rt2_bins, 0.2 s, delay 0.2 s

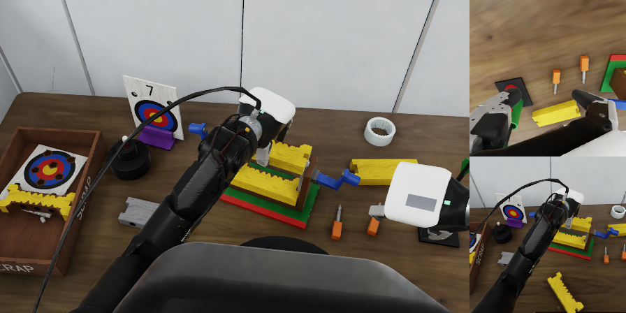R 357 -247 176, 22 -8 -97, 36 93 0, 63, tips -5 98 187, -5 180 181, -14 122 115, -33 124 111, -52 128 109. L 521 -34 162, 6 -13 -99, 86 -49 11, 45, tips 10 110 183, 8 174 178, 17 123 114, 36 124 110, 55 128 108. Camera -3 21 815, 61 2 -79, 4 -100 0

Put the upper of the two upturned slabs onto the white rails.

0 128 128 128 128 128 128 91 128 128 128 128 128 128 128 128 128 128 128 128 128 128 128 128 128 109 128 128 128 197 128 128 128 128 128 128 128 128 128 128 128 128 128 128 128
